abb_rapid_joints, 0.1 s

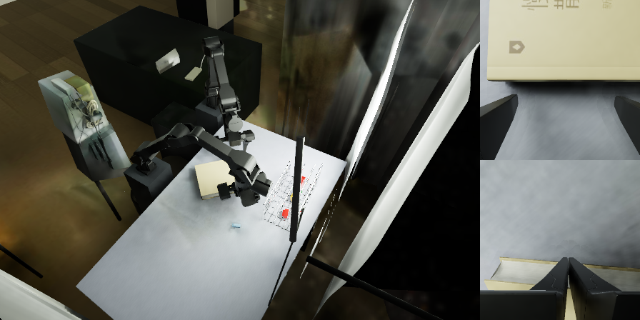R joints 7 137 117 -77 -16 47, 425 -149 29, -16 26 -95, -66 -74 -10, 1. L joints -41 101 59 -27 1 2, 287 -1 29, 27 -25 -93, -68 -73 0, 86. Camera 787 -735 1033, -35 54 -76, 84 53 0
T_ROB_R: MoveAbsJ [6.7,137.3,116.6,-76.6,-16.4,46.6], vmax, fine, tool0;
T_ROB_R: g_MoveTo 0.8;
T_ROB_L: MoveAbsJ [-41.0,101.4,59.2,-26.5,0.8,2.3], vmax, fine, tool0;
T_ROB_L: g_MoveTo 85.7;

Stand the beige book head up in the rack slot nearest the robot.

T_ROB_R: MoveAbsJ [7.5,136.2,112.9,-73.8,-16.5,47.5], vmax, fine, tool0;
T_ROB_R: g_MoveTo 1.3;
T_ROB_L: MoveAbsJ [-41.1,103.9,60.6,-25.7,0.7,2.2], vmax, fine, tool0;
T_ROB_L: g_MoveTo 85.3;
